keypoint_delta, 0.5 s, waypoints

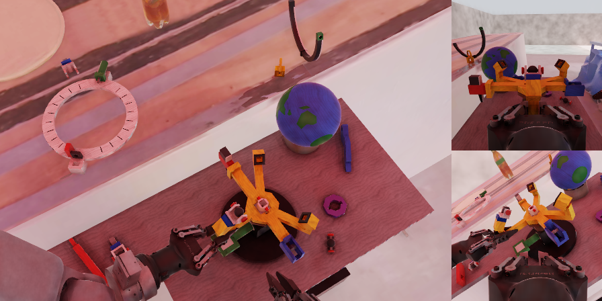R 88 862 191, -39 50 77, 88 45 15, 18. L 11 872 286, 81 25 53, 55 -1 -83, 16. Camera 882, 0 89 46, 100 0 0

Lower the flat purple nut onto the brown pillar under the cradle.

R500500499496498500504502501 L500500498508500488492500512
